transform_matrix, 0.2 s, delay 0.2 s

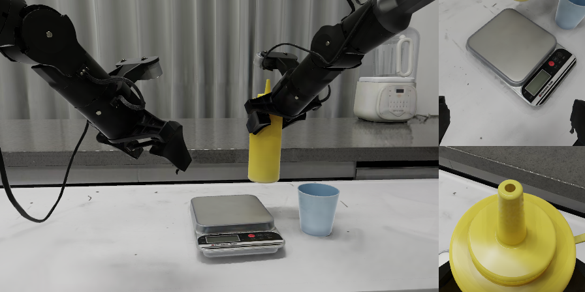R 389 -100 188, 69 35 -63, 46 -89 1, 62. L 209 91 170, 52 -48 -71, -68 -73 0, 98. Camera -285 19 291, 98 -4 -21, -4 -100 0
right matrix: 0.561 0.460 0.688 0.389 0.295 -0.888 0.353 -0.100 0.774 0.005 -0.634 0.188; gripper: 0.062
left matrix: 0.521 -0.680 0.516 0.209 -0.485 -0.733 -0.476 0.091 0.702 -0.002 -0.712 0.170; gripper: 0.098

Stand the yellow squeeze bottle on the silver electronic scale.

right matrix: 0.520 0.586 0.622 0.348 0.373 -0.811 0.451 -0.048 0.768 -0.002 -0.640 0.183; gripper: 0.052
left matrix: 0.522 -0.680 0.514 0.209 -0.486 -0.733 -0.476 0.091 0.701 -0.001 -0.713 0.170; gripper: 0.099
